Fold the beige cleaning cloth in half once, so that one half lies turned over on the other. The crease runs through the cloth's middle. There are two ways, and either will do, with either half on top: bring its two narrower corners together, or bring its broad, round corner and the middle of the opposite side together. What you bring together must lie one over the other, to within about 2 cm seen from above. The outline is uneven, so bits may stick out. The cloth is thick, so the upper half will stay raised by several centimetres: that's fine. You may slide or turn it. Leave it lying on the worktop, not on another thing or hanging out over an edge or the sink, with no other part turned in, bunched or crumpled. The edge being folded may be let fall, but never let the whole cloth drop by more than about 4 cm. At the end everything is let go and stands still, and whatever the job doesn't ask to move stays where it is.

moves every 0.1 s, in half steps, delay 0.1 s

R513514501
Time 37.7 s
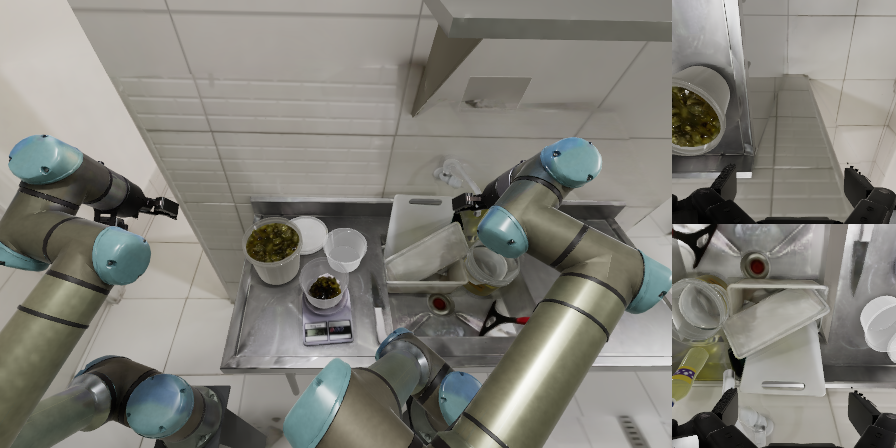C550 R588639379500587550400500500088 L392643377499589545400498500088

R523526502501504502500
R546550502501506504500
R557564505503510503500
R580588505503512503500
R591600508504514505500
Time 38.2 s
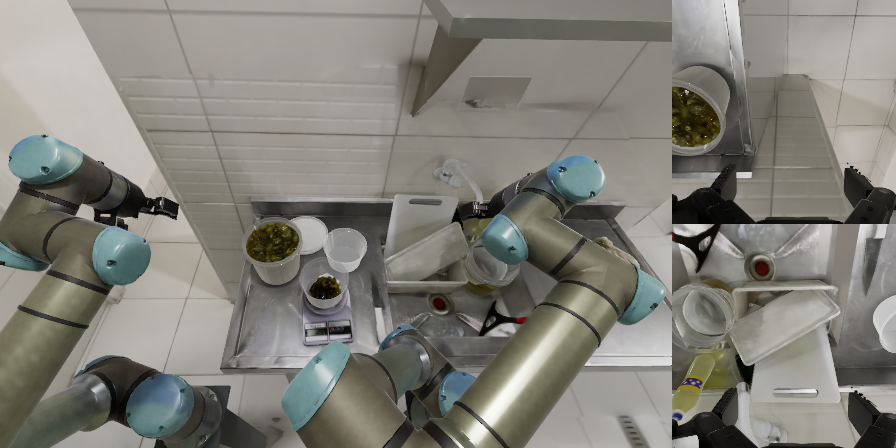C550 R598650379501586551400498505088 L392643377499589545400498500088

R606606509502514508500
R607604512502514508500
R610600516502514506482
R610598518504514505482
R615592521504516507484
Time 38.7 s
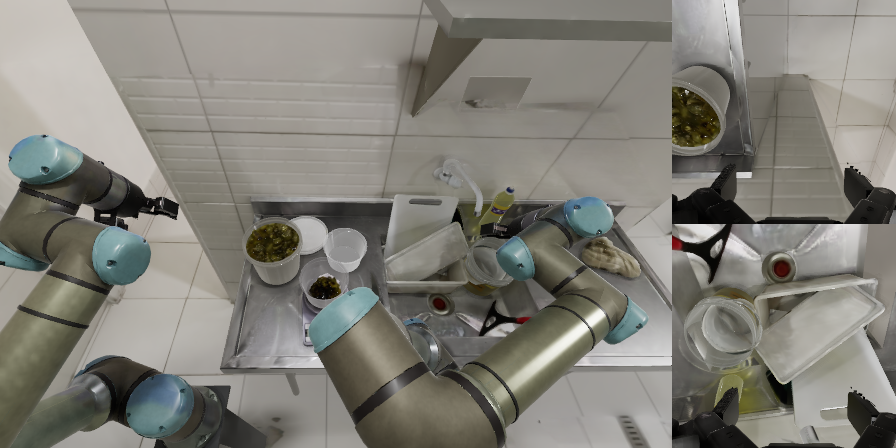C550 R622673382503585552402493516070 L392643377499589545400498500088

R620588523504516507500
R623580527502516508500
R625576526502516508500
R630568527504516507500
R632564528504516507500
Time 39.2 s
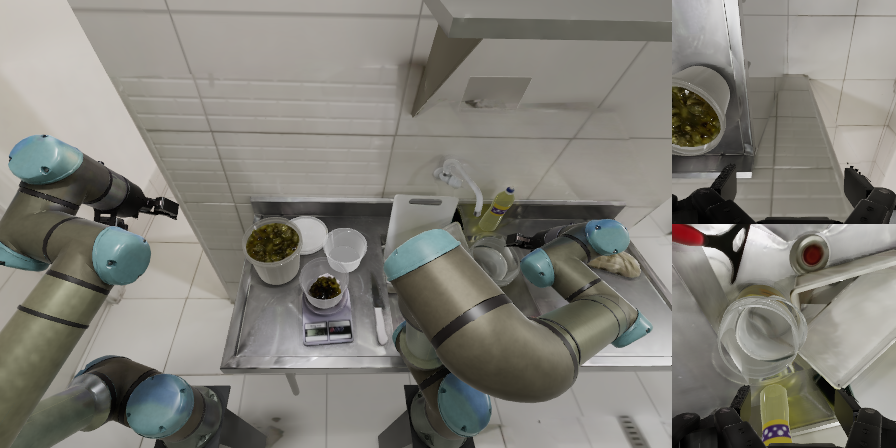C550 R650692388505584554405487529070 L392643377499589545400498500088

R636558527504516507474
R637554525504516507474
R640548520504516507475
R642544520504516505492
R645538517502516508500
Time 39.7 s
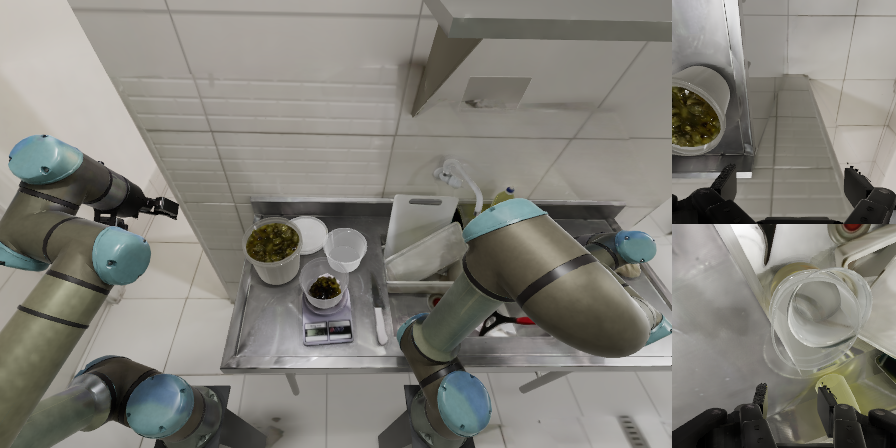C550 R678703393507583555409482538044 L392643377499589545400498500088

R645536515504516507500
R646532510504516507500
R645532508504516505500
R647528508502516506500
R647528506502516508500
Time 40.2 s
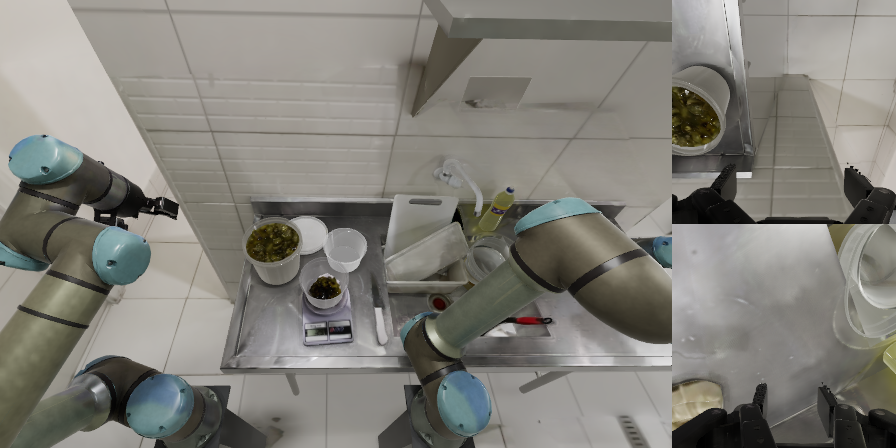C550 R711710396510582556416477549044 L392643377499589545400498500088

R646528504504516507488
R646530504504516507488
R646530504504514507489
R646530502502514508500
R647530500502514506500
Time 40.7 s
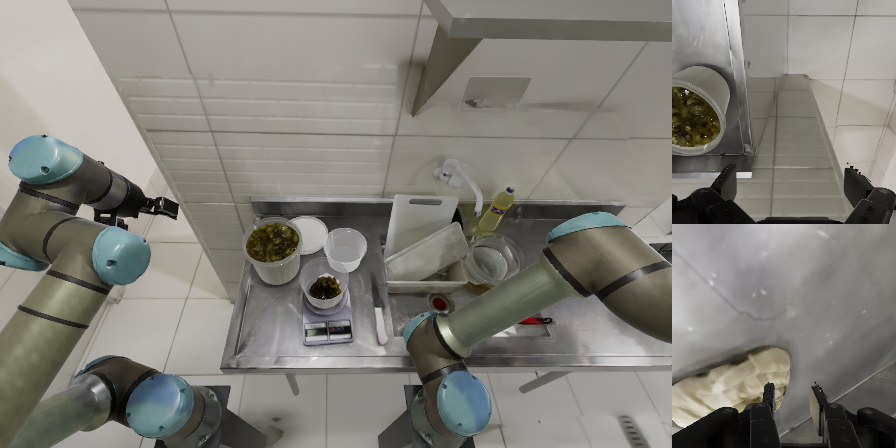C550 R744716397513581557424471558032 L392643377499589545400498500088

R645530500502514506500
R634528499504512505500
R620526499504510505500
R595522499503508503500
R582520498501508504500
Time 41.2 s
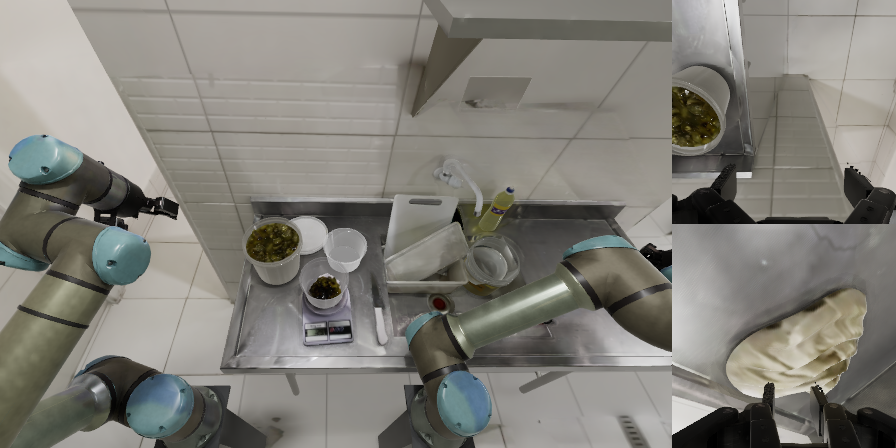C550 R777721397515581557431467565032 L392643377499589545400498500088

R560516498501506504500
R548514500501506504500
R523510500
R510506499
R499504498
